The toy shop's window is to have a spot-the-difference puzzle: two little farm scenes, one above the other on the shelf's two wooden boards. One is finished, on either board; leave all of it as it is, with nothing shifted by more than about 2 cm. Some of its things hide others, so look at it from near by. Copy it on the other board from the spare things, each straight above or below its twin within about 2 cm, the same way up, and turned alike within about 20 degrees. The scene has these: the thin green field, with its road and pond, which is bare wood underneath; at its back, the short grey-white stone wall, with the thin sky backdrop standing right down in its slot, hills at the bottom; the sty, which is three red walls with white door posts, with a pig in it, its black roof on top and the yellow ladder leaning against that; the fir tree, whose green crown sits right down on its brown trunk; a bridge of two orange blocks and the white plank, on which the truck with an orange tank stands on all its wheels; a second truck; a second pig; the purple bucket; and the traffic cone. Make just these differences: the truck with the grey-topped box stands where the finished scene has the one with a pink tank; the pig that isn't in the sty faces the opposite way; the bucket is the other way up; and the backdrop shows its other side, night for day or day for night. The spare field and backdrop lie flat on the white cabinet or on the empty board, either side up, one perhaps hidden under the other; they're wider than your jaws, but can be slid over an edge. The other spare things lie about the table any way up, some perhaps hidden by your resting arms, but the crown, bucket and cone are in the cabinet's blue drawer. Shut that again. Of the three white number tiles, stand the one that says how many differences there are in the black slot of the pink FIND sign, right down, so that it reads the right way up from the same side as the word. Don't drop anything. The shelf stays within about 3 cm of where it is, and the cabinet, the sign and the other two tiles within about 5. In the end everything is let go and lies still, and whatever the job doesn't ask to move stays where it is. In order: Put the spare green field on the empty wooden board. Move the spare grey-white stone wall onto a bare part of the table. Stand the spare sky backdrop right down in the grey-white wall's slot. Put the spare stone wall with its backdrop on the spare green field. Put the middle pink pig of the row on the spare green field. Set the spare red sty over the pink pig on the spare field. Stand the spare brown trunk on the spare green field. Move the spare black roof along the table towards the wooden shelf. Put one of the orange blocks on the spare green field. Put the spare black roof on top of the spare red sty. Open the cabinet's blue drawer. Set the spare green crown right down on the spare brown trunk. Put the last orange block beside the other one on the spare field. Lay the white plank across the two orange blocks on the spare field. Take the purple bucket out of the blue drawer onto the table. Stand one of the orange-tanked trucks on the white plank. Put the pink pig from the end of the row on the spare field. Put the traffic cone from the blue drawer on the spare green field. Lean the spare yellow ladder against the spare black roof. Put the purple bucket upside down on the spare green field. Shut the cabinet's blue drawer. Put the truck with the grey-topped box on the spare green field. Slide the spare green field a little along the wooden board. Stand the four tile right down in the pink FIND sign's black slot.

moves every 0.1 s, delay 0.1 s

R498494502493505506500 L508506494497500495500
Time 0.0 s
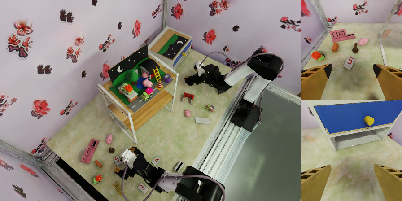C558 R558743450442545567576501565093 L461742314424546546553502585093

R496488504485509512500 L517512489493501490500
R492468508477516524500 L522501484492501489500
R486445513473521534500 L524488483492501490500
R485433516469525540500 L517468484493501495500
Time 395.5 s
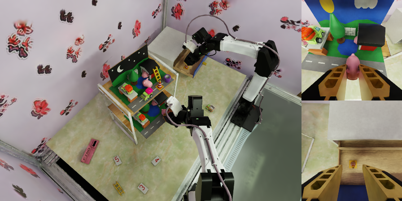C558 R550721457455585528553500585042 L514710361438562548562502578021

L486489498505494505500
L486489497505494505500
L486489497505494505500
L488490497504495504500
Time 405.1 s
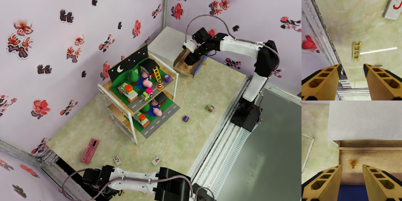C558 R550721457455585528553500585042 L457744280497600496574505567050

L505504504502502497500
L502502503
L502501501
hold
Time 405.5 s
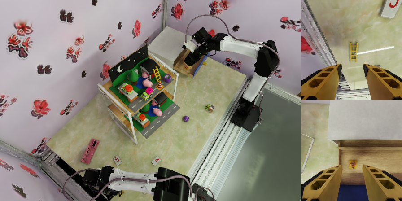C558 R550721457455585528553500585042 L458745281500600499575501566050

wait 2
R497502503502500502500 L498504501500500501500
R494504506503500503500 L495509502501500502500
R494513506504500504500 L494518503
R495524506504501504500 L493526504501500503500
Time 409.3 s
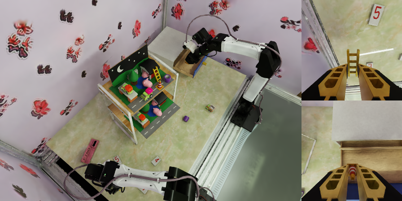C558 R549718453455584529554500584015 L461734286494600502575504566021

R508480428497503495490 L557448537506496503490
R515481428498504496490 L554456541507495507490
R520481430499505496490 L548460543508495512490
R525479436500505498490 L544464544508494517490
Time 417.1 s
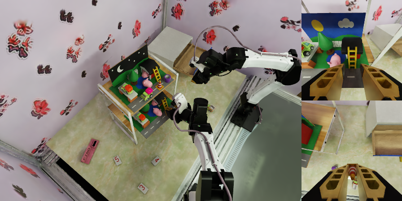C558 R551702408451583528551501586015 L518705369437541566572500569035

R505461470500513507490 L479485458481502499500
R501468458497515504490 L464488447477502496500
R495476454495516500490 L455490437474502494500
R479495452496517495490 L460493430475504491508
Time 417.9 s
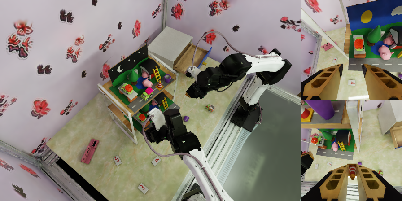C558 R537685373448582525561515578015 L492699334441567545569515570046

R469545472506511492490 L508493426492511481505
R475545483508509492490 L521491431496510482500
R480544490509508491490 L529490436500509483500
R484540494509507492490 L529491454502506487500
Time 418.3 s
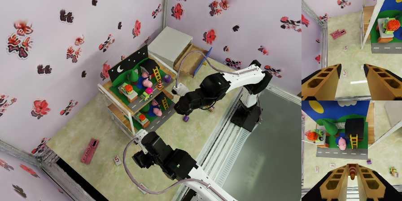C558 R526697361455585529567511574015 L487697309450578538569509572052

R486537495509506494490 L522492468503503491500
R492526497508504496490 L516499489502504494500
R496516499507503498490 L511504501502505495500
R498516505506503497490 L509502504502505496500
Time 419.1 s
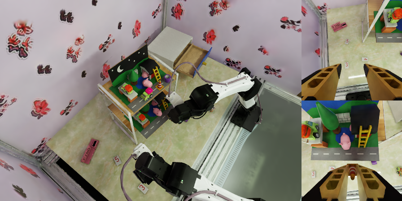C558 R521705357459586532570507571015 L489697298457581539570503572052

R501520508507502495490 L509501501501502497500
R501519508507502495490 L509501501501502497500
R501519508507502495490 L508501500
R501517507506502496490 L506501500
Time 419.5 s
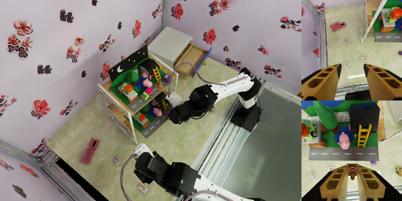C558 R521706357460586533570506571015 L490697299459582540571501571052

R501513506505501496490 L504500499
R500506504503501498490 L502499499
R500501502
R500498502
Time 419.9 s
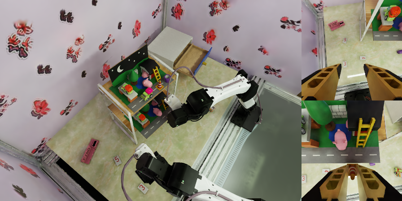C558 R521711359463585537571500570015 L491697299460582541571500570052

R500497501
R500498501
R500498500
R500498500
R500498500
R500498500
R500498500
R500498500
R500498500
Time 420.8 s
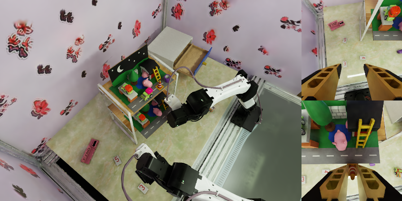C558 R521710359463585538571500570015 L491697298460582541571500570052

hold
hold
hold
hold
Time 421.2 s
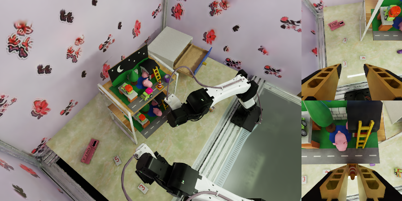C558 R521710359463585538571500570015 L491697298460582541571500570052

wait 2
R496500503501499501490
R491499506503499503490
R487501510503499504490
R484503513503499504490
R485506512503499503490
R487508510502498502490
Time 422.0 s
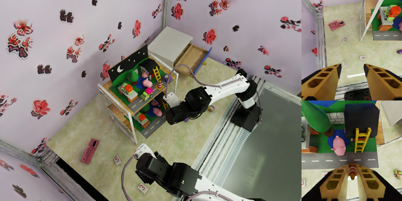C558 R519710362463584539572500569015 L491697298460582541571500570052

R491508505502498501490
R493508503
R495506500
R496506498500498500490
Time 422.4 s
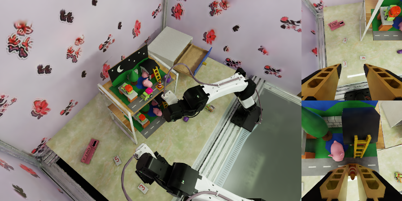C558 R517711365463584540573500569015 L491697298460582541571500570052

R496505498
R496504498
R496504498
R496504498
R496504498
R496504498
R497504498
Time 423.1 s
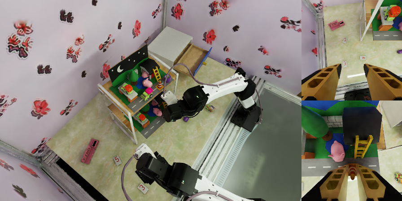C558 R517711365462584540572500569015 L491697298460582541571500570052

R499505499
R500504499
R500503499
hold
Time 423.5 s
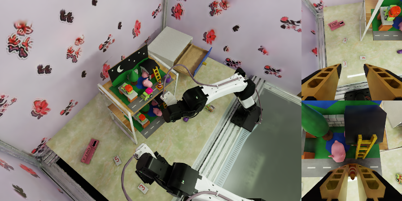C558 R516712364462583540571500570015 L491697298460582541571500570052

hold
R500500499500500500521
R500500499500500500521
R500500499500500500516
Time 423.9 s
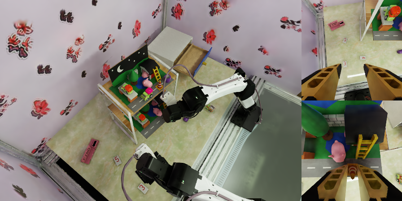C558 R516713364462583540571499570027 L491697298460582541571500570052

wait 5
R510493498501501500500
R519487497502501500500
R524487493
R529486488
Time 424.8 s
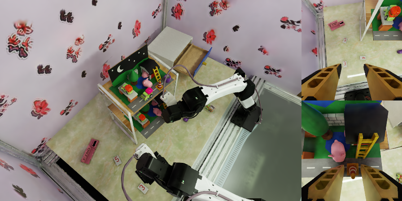C558 R517713364462584540572499570035 L491697298460582541571500570052

R534485484505496497500
R536482484507491496500
R541488481512478487500
R545496478516466480500
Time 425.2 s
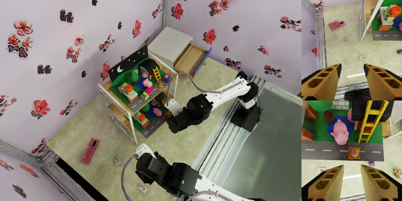C558 R524715356464585540566493575035 L491697298460582541571500570052

R544512480521455471500
R542525484524449464500
R531531491522446463509
R521535495520445463509
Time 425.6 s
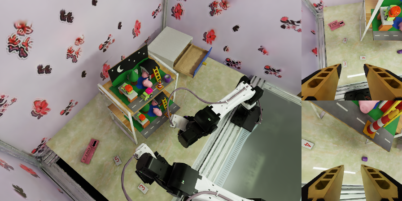C558 R534721347469586541526466590036 L491697298460582541571500570052

R516544508518446459509
R513550515517446456505
R516550526514447452506
R519546537512449450500
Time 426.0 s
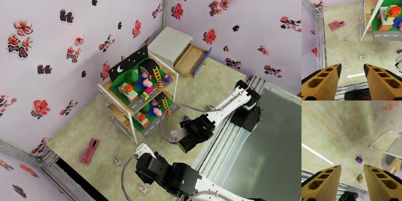C558 R539734349482588545463452579048 L491697298460582541571500570052

R522531544507456455500
R525517547503463460500
R521507537501476471500
R515498526499486482500
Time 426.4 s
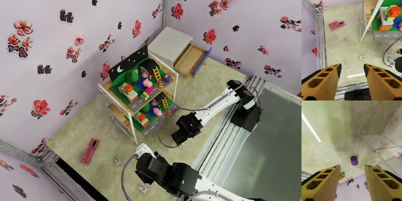C558 R544745364502587550420472552050 L491697298460582541571500570052

R510496514499492490500
R510500509500495493500
R509499506500497495500
R508497505499499497500
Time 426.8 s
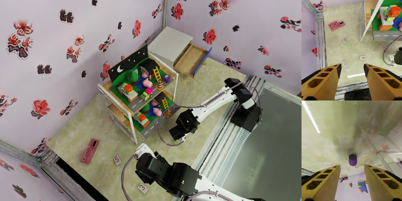C558 R546747368507586551413480545050 L491697298460582541571500570052

R507496505
R508495505
R508494504
R508494504
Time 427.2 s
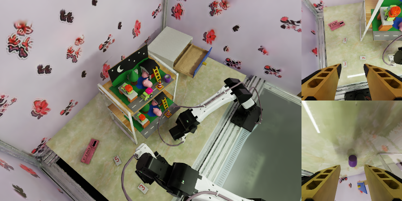C558 R545748368507586551412481544050 L491697298460582541571500570052

R507493503
R506492502
R504492501
R504493501
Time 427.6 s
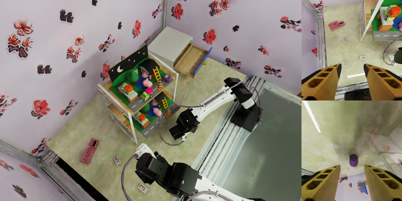C558 R546748369508586550412482544050 L491697298460582541571500570052

R504496501
R504499501
R502500501
hold
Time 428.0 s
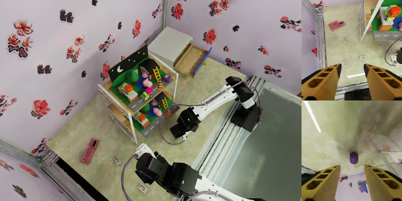C558 R547746369508586550412483545050 L491697298460582541571500570052

hold
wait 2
R497504501
R494508503500499501500
R492514507500500502500
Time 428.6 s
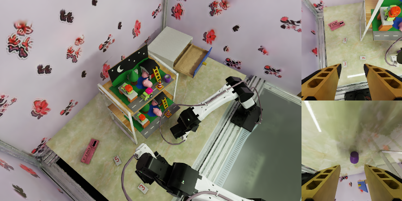C558 R547746369509586550412483545050 L491697298460582541571500570052

R491521510499500503500
R492524511499500503500
R492524510500499503500
R492518506500499504500
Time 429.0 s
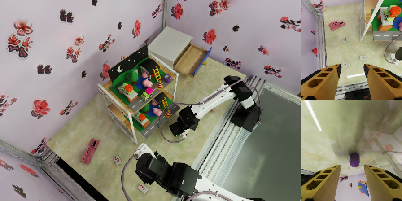C558 R548750373511586550412485546050 L491697298460582541571500570052

R493514504500499504500
R492512502501499503500
R492510501501499503500
R491508500501499503500
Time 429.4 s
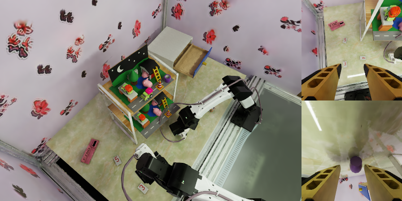C558 R549753375512586550412486546050 L491697298460582541571500570052

R491508500501499503500
R492508501501499503500
R492508501501499503500
R492508501501499503500
R493507501
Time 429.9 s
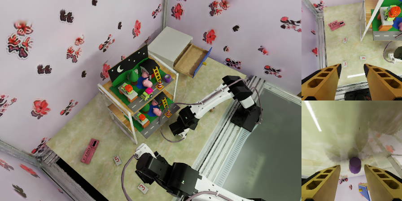C558 R548754375510586549412485545050 L491697298460582541571500570052

R496506502
R498506502
R500505502
R501504501
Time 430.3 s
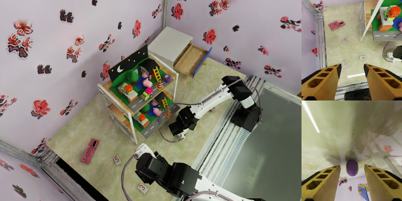C558 R547755375508586550412482545050 L491697298460582541571500570052

R501501500
R501500500
hold
hold
R501500500500500500466
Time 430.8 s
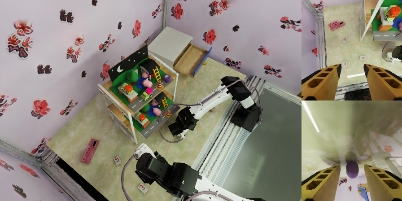C558 R547755375509586550412483545050 L491697298460582541571500570052

R501500500500500500466
R501500500500500500481
R501499500500500500490
R500499499500500500490
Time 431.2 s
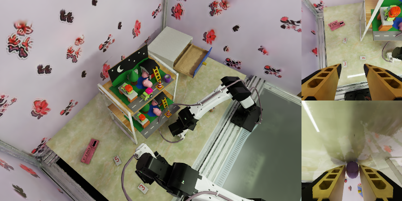C558 R547755375509586550412483545027 L491697298460582541571500570052

R500499499500500500490
R503485495
R505471490500501501490
R507462485500503504490
R508454479500505508490
R498452475498511524490
R488451475497517538490
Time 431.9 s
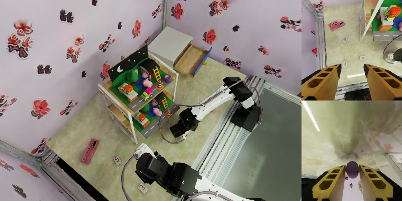C558 R548751372508585552413480546027 L491697298460582541571500570052

R480444479494524551490
R475440483492529558490
R473435485488532562490
R472431485484533565490
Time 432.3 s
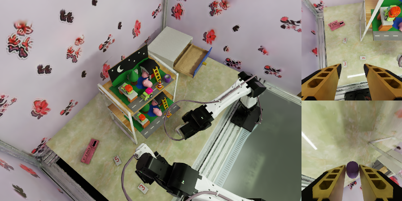C558 R546737366483585550438451561027 L491697298460582541571500570052

R475429486478533565490
R476428487474533565490
R476429489469532565490
R475430491465531564490
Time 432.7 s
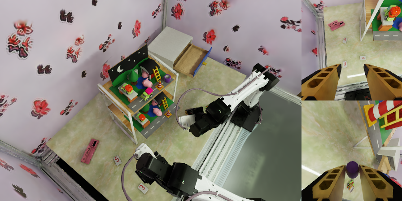C558 R541721363453574548489441580027 L491697298460582541571500570052

R475438498464528561490
R474443503464526559490
R477454508468522553490
R479460511471519547490
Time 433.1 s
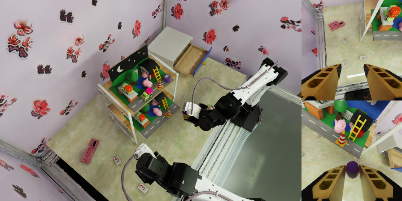C558 R537711364432558545533469589027 L491697298460582541571500570052

R486465512478514536490
R491465511483511528490
R491475504489506519490
R490488501494503512490
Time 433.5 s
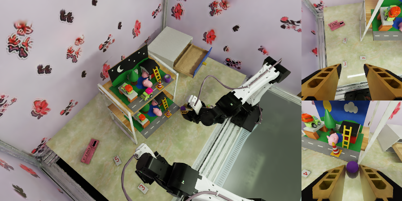C558 R535710368425547546548491587027 L491697298460582541571500570052

R491490500495502509490
R492489499496502509490
R492486498496502509490
R492487498496502508490
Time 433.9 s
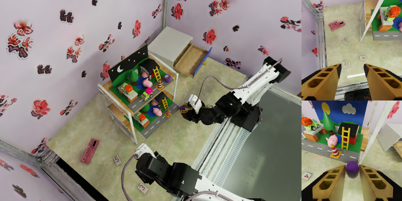C558 R534710368424546546549494587027 L491697298460582541571500570052

R493487498496502508490
R493487498496502508490
R494487499497501507490
R495489499497501506490
